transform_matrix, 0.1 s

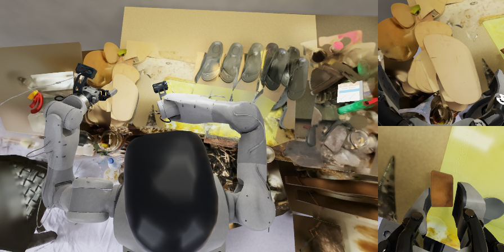R 465 80 37, 40 15 -90, 37 -93 1, 30. L 455 337 259, 79 -22 -57, -29 -96 -4, 126. Camera 20 -45 1132, 30 1 -95, 5 -100 0
right matrix: 0.837 0.372 0.401 0.465 0.339 -0.928 0.152 0.080 0.429 0.009 -0.903 0.037; gripper: 0.030
left matrix: 0.539 -0.290 0.791 0.455 -0.193 -0.956 -0.219 0.337 0.820 -0.035 -0.571 0.259; gripper: 0.126

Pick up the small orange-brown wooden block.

right matrix: 0.880 0.234 0.412 0.463 0.215 -0.972 0.094 0.066 0.423 0.006 -0.906 0.025; gripper: 0.013
